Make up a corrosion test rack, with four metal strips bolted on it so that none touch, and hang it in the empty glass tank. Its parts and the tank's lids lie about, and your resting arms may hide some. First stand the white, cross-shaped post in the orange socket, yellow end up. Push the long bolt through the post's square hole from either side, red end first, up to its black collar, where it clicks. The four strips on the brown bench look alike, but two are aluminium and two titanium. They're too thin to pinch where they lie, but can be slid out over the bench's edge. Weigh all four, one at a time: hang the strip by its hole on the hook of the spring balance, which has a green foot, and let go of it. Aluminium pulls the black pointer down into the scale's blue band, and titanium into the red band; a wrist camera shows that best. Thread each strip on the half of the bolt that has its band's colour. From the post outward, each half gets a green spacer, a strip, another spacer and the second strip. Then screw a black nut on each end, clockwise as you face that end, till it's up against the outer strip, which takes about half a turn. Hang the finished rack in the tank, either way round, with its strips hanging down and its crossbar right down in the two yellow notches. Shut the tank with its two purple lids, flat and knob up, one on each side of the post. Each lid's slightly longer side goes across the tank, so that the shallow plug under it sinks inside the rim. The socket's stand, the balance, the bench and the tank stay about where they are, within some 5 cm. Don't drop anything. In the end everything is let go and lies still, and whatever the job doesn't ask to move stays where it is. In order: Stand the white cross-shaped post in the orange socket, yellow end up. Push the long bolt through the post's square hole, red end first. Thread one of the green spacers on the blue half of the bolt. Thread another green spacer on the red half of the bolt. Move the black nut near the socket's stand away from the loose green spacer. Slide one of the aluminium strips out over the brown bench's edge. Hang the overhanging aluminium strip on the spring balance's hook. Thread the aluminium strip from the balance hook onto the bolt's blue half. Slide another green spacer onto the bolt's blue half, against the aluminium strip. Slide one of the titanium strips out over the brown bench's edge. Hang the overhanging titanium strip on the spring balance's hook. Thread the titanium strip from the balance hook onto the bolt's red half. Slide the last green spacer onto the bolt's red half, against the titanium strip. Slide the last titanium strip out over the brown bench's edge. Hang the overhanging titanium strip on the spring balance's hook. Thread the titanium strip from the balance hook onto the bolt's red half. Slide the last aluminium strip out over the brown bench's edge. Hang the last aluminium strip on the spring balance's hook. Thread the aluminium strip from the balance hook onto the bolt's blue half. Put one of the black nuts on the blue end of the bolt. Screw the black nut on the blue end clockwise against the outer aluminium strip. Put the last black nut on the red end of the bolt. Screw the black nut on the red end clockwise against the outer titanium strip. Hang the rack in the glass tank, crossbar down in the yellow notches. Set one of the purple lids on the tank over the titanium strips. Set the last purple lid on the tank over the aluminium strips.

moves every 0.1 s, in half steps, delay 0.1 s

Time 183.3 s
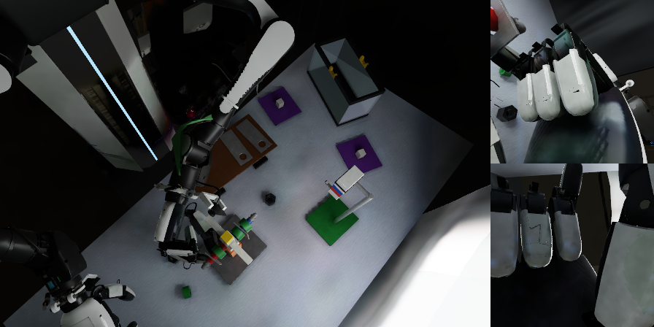C569 R435697236574565514479502598044 L480679262545576452435490424007

R552528535506498496500 L500500500500500500507
R560528529 L500502500500500502505
R576528528 L500500500500500500505
R558520527 L502500500502500500505
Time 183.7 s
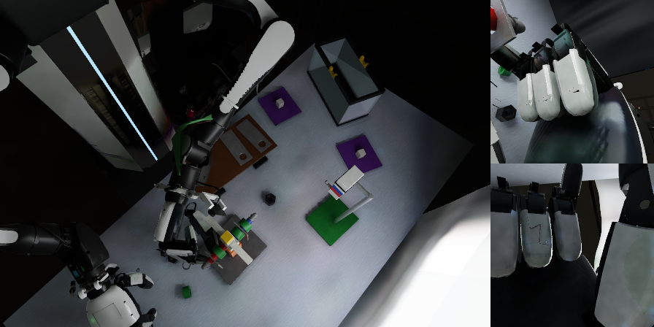C569 R446703242574565516478501598044 L480679262544576452435490424010

R531510520 L483488521502500500505
R508504508 L464474540500500500505
L460476536
L471480546504492508536
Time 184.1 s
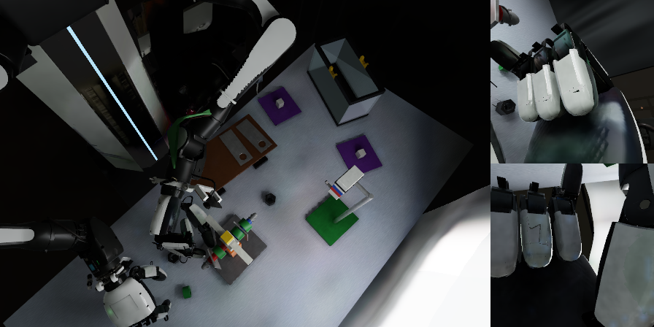C569 R449705245575563518477499597044 L477676266546575452436491424010

L482482563511484509536
L486480563509484512528
L493486560511480517517
L506492562515474521511
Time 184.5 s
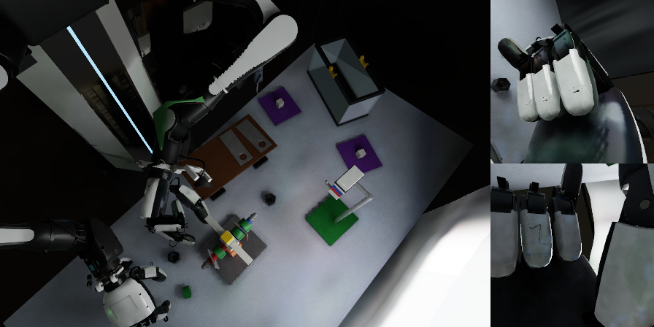C569 R449705245575563518477499597044 L474674278544581462444492417037

L513492559517472523508
L513492553515474523506
L515494549517474523505
L517496549519474523505
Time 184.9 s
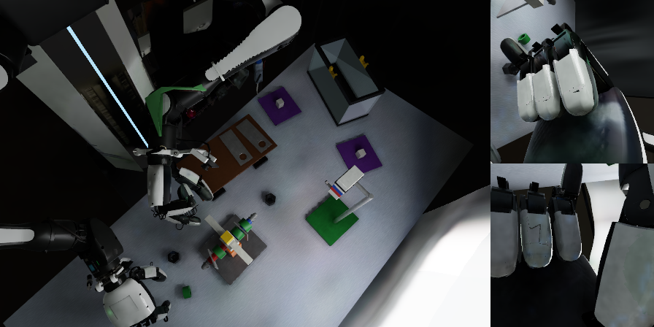C569 R449705245575563518477499597044 L476675291534593484464497407042

L519496547519474521505
L519498545521474521505
L519500545521474521500
L521498545521476521500
